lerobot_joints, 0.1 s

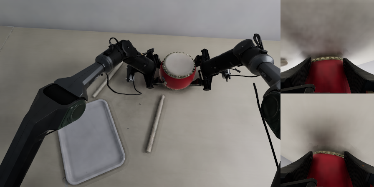R joints 0 140 -106 38 59 64, 503 -201 29, 15 53 -83, -98 -2 -19, 68. L joints -25 156 -134 -45 53 -94, 498 -72 23, 13 -66 -74, 99 5 13, 70. Camera 82 -23 619, 47 4 -88, 9 -100 0
{"right_j1.pos": 0.3, "right_j2.pos": 140.1, "right_j3.pos": -106.2, "right_j4.pos": 38.2, "right_j5.pos": 59.5, "right_j6.pos": 64.2, "right_grip.pos": 72, "left_j1.pos": -25.4, "left_j2.pos": 155.8, "left_j3.pos": -133.5, "left_j4.pos": -45.4, "left_j5.pos": 53.2, "left_j6.pos": -94.2, "left_grip.pos": 74}

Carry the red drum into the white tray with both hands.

{"right_j1.pos": 0.0, "right_j2.pos": 140.3, "right_j3.pos": -107.1, "right_j4.pos": 38.9, "right_j5.pos": 61.3, "right_j6.pos": 63.8, "right_grip.pos": 71, "left_j1.pos": -25.9, "left_j2.pos": 153.8, "left_j3.pos": -131.2, "left_j4.pos": -46.9, "left_j5.pos": 52.4, "left_j6.pos": -92.8, "left_grip.pos": 73}
